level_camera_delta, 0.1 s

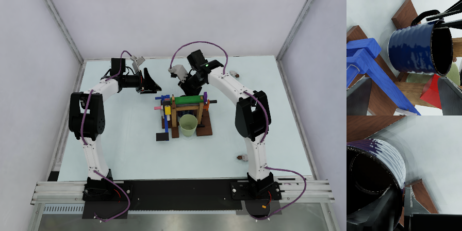R 44 858 600, -51 84 18, 40 5 91, 6. L -102 830 624, 90 35 25, 42 -81 -40, 59. Camera 961, -2 87 50, 100 3 0

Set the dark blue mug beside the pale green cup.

R500500500500500500494 L500500500500500500501
